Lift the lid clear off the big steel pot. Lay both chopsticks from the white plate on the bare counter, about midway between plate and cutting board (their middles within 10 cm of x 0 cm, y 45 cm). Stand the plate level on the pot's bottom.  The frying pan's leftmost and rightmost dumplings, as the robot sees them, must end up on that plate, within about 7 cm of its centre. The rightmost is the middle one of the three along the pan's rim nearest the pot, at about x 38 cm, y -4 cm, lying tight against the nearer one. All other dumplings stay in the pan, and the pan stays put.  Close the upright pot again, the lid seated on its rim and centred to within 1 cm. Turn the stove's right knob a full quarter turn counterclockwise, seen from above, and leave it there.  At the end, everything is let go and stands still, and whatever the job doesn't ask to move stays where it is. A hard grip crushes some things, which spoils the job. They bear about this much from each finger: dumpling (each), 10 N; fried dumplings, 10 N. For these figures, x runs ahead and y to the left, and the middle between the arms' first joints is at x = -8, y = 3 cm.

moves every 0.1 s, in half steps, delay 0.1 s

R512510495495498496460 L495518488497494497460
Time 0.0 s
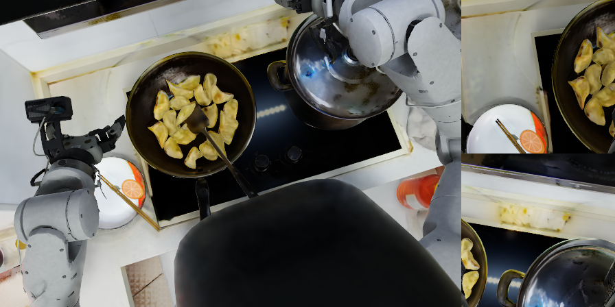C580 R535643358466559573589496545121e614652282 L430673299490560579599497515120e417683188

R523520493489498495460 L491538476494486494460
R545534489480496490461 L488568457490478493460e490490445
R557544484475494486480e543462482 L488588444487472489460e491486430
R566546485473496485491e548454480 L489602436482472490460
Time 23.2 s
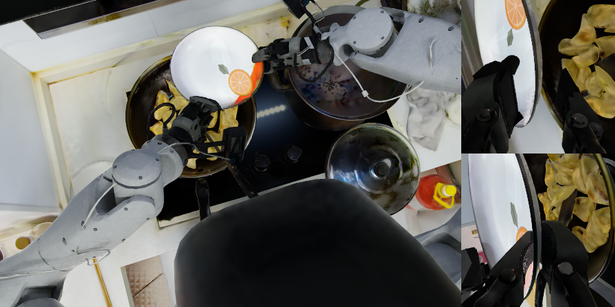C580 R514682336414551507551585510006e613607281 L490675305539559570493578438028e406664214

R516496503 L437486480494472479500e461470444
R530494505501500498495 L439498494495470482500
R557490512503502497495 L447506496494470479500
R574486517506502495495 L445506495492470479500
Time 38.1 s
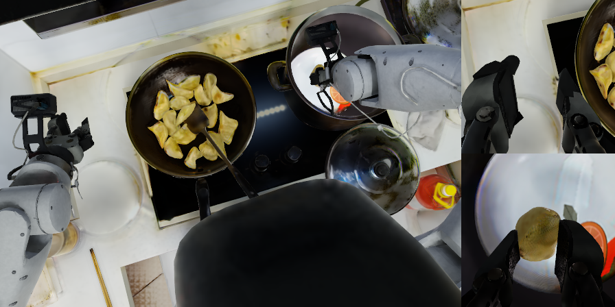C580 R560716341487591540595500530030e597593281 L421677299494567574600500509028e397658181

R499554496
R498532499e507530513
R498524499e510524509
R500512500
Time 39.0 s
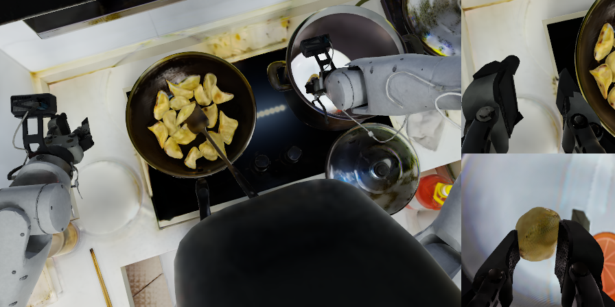C580 R560727341487591539595500530030e597602286 L421677299494567574600500509028e397658181

R500500500500500500515
R500500500500500500510
hold
hold
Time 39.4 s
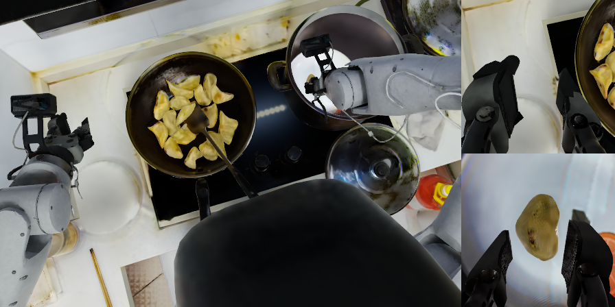C580 R560727341487591539595500530044e597601286 L421677299494567574600500509028e397658181

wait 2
R500470500
R500438500
R501404503498500499500
R501390503
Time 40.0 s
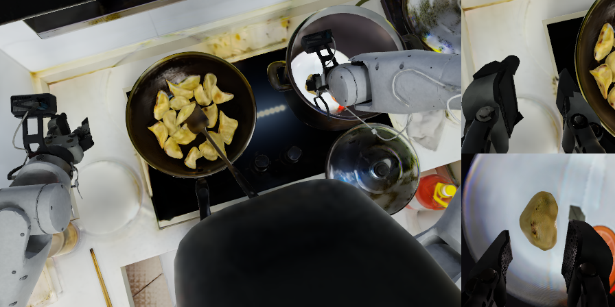C580 R560720340487592538595501530044e598596282 L421677299494567574600500509028e397658181

R500380506498500499500e533440443
R499382504e533448441
R476388497497500501500
R456396488496498499500
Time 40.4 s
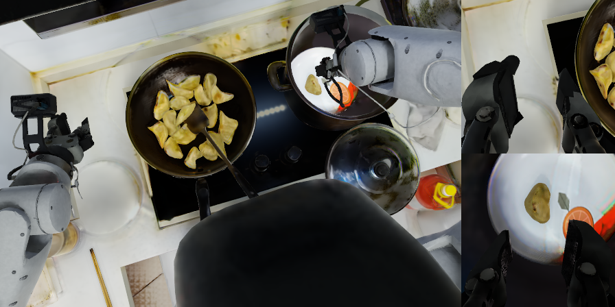C580 R560698340489593535595501530044e602585273 L421677299494567574600500509028e397658181

R423432478496496499500
R402466471496494499500e468492509
R393494460492492498495e461508523
R391504460492494500495
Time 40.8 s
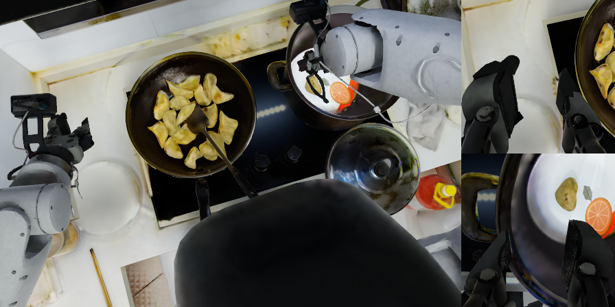C580 R545687335489594531595501531043e597580270 L421677299494567574600500509028e397658181

R391510460492494500500
R391514460494492500500
R393518460494492498500
R393520460492492498500e437530533
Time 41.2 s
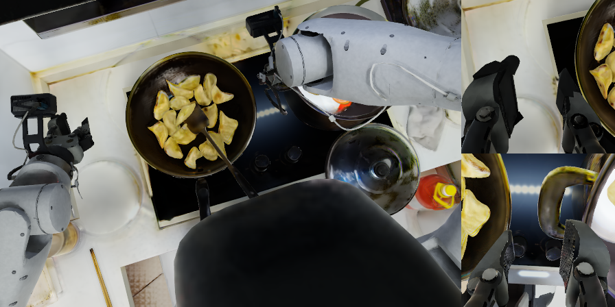C580 R524688328488596526594503534040e586583275 L421677299494567574600500509028e397658181

R392522462494492498500e437536535
R391526460491492501500
R392530458492490500500
R393530460494490500500
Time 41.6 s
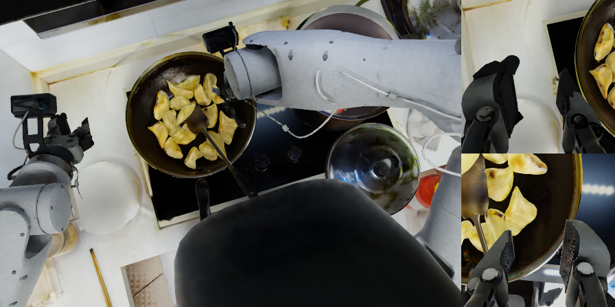C580 R503692321487597521592504538040e573588281 L421677299494567574600500509028e397658181

R394530458494492500500
R396528459492492500500
R394532458492492498500
R395536461494492498500
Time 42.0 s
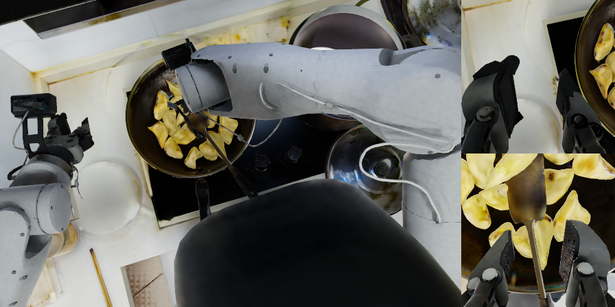C580 R483697314486598515590506543040e556596282 L421677299494567574600500509028e397658181

R399548460496494501500
R403556463496494501500
R420560469
R436558476e448574492
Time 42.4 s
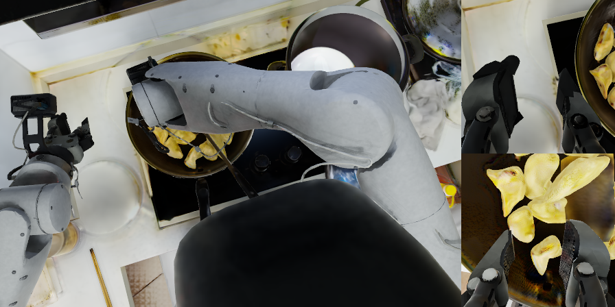C580 R464706307485598512589508545040e540607280 L421677299494567574600500509028e397658181

R459548483e468562496
R468538482
R483520488
R494508494
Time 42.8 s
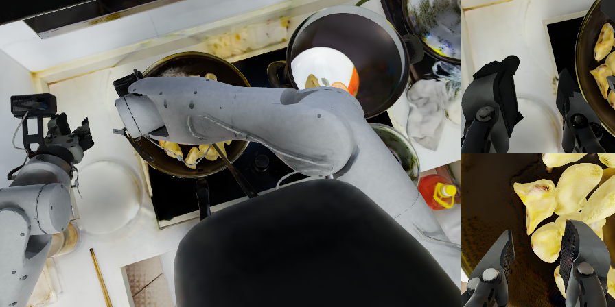C580 R456714305485598511588508546040e533617278 L421677299494567574600500509028e397658181

hold
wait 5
R499528504
R498558508
R498558506
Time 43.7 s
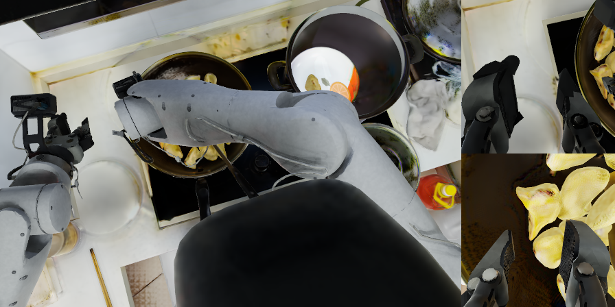C580 R455718305486598512588508546040e532620278 L421677299494567574600500509028e397658181

R497542501
R495526503e499536502
R496522501e501534504
R497512497
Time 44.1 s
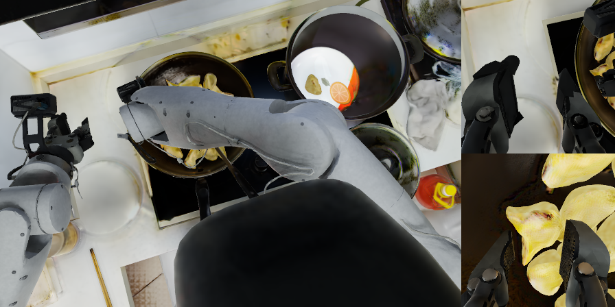C580 R455725306486598512588506547040e530627277 L421677299494567574600500509028e397658181

R500504500
R501502498498500499495
R499502497498500499495
R499502497500500500495
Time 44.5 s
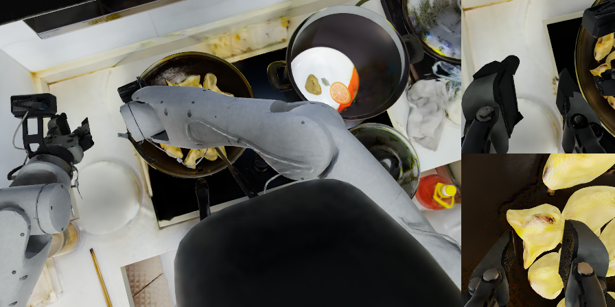C580 R454726306486598511588507546037e531629278 L421677299494567574600500509028e397658181

R498500499500500500495
R501500498500500500495
hold
hold
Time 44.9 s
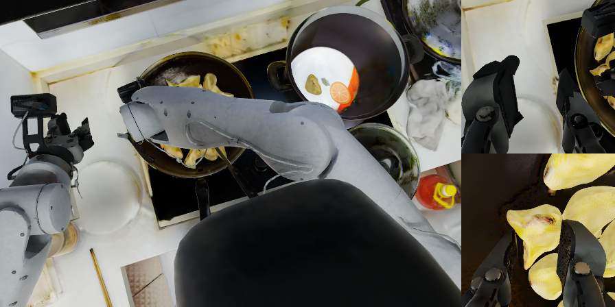C580 R454727306486598512588507546034e530629278 L421677299494567574600500509028e397658181

hold
R500500500498500499508
hold
hold
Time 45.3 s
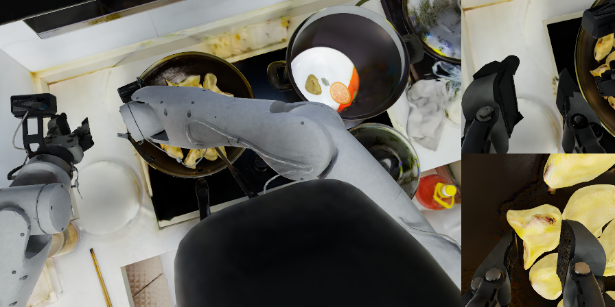C580 R454726306486598511588507546034e531629278 L421677299494567574600500509028e397658181

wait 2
R500492500
R502484501
R504468499
R508458500
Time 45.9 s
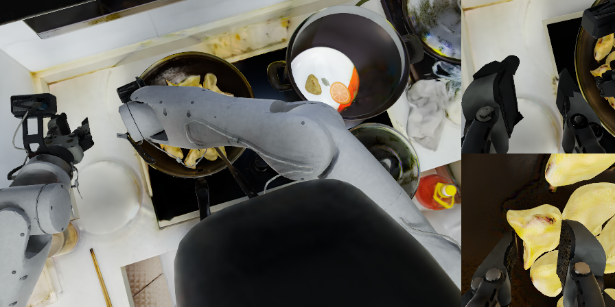C580 R455725305487598511588507547034e531628278 L421677299494567574600500509028e397658181

R506452502
R506452502
R504470501e517486512
R501486503e512500510
